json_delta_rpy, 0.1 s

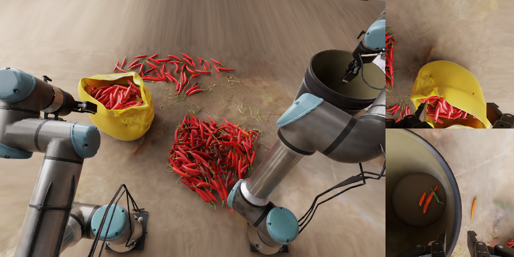R 545 -615 399, 0 0 -100, -85 52 1, 34. L 321 417 422, 48 0 -88, 0 100 0, 87. Camera -157 36 1031, 56 -2 -83, 1 -100 3

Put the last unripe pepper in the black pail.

{"right": {"position": {"x": -11.2, "y": 9.6, "z": -23.8}, "rotation": {"roll": 0.0, "pitch": -0.1, "yaw": -1.2}, "grip": 0.38}, "left": {"grip": 1.00}}
